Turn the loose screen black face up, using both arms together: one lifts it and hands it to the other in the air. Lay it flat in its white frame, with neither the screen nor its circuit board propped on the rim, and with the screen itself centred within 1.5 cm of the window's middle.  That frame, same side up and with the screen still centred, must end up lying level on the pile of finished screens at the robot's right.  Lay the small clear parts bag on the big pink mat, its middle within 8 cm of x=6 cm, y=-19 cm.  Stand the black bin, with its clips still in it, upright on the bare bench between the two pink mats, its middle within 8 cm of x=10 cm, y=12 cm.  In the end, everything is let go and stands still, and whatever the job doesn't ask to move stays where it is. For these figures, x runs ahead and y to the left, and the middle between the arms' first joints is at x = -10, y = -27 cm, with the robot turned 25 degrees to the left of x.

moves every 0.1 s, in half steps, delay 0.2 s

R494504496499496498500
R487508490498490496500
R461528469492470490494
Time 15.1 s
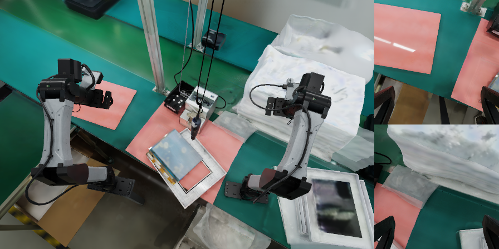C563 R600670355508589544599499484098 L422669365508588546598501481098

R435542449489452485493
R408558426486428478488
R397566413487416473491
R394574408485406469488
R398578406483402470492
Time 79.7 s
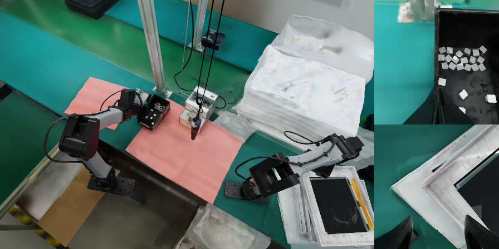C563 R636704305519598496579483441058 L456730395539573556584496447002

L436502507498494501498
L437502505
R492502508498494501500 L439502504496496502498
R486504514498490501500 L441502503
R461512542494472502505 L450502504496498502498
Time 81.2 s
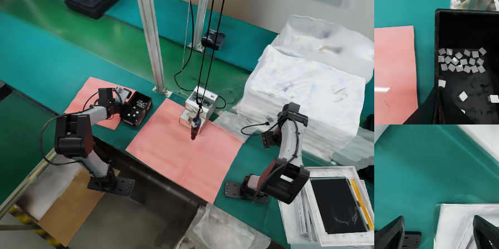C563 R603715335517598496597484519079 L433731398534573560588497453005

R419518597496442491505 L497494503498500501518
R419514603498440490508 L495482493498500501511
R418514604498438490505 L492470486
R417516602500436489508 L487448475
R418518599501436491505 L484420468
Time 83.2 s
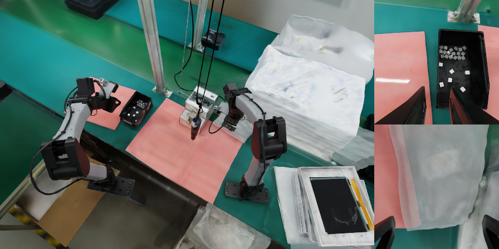C563 R572726367525597505553481583098 L425703387533575558589496454029

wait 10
R501506502
R503512503
R508528508498502501500
R512546512496502502500
R512558512494502502500
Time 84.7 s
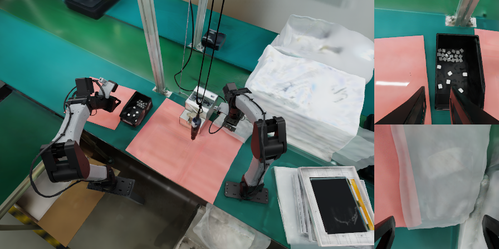C563 R572726367526597505553482583098 L426702387534574558589496454029

R514562512495502504500
R507552501494502507500
R500544496494500507500
R491532484493500509500
R485524474491500510500
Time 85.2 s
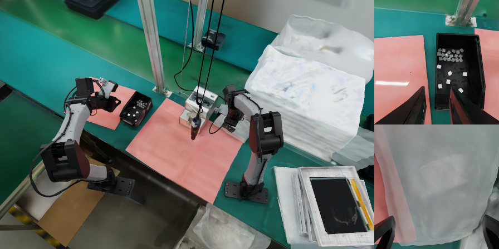C563 R573734369526597501554485583098 L426703387534574558589496454029

R481520465488500512500
R477516460488500512500
R479514461487502510500
R479512459485502511500
R483514464486502512500
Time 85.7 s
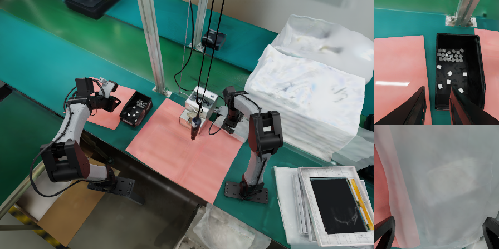C563 R572736368524597499554487583098 L426702387534574558589496454029

R487516469484500513500
R491518478484500513500
R496522484482502514500
R495526487482500514500
R496528486484500513500
R498528486488500512500
R496528486489500511500
R496526486489502509500
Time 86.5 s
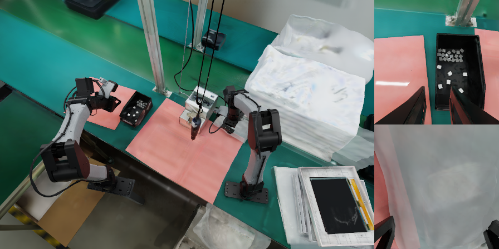C563 R572737368521598495554493584098 L426702387534574558589496454029

R496524486490502508500
R496522486490502508500
R496522486492502508500
R496520486492502508500
R496520486492502508500
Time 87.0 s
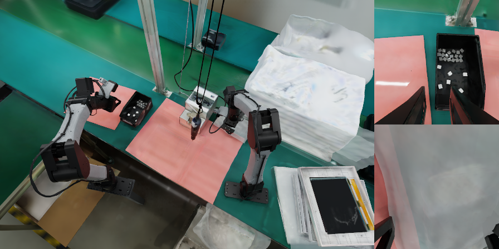C563 R572738368520598494554494584098 L426702387534574558589496454029

R496518486493502505495
R496518486493500505495
R496516486493500503492
R498512486494500502492
R501498493497500499492
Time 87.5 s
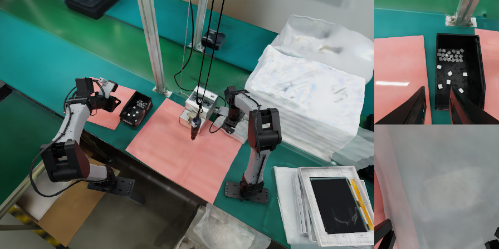C563 R572741367517598492555498584092 L426702387534574558589496454029

R502498495499500498492
R503498497499500498492
R503498497499500498495
R503498497501500497506
R503496497
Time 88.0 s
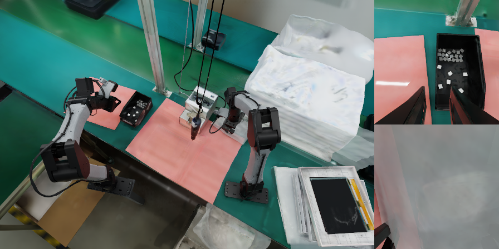C563 R571741367516598491555499584088 L426702387534574558589496454029

R502496495
R501486493
R500476489
R496462486
R496448480
R498444479
R496442486
R496446502507500497500
R498450510512500497500
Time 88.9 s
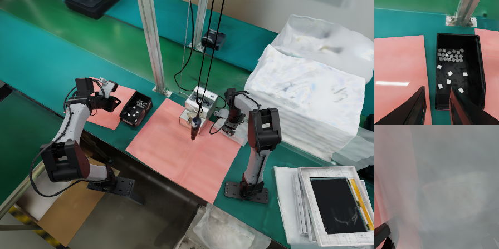C563 R571739363516598486555503584088 L426702387534574558589496454029

R498452516514500496500
R498454520514500498500
R498454520516500498500
R497454523516500498500
R498458522516500498500
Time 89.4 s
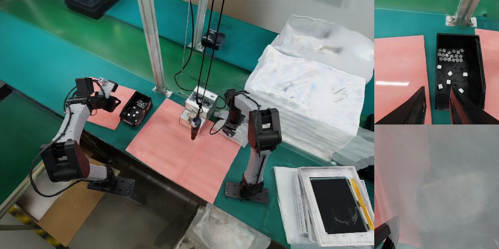C563 R571738361516598485555504584088 L426702387534574558589496454029

R499470518512500497500
R502488510506502498500
R505500502
R504504500
R503504503
